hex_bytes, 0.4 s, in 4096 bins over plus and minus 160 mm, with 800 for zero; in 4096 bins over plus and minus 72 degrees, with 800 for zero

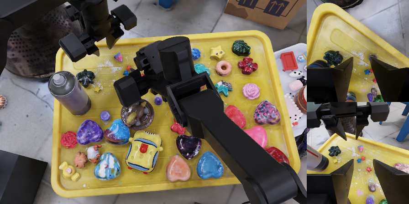R -32 585 281, -52 61 59, 82 15 56, 36. L -132 623 352, -6 100 -8, 78 9 62, 33. Camera 679, 0 95 32, 100 0 0

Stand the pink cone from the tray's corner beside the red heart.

86A7FABD78358856D89568C54307D27EF6FFA383F7
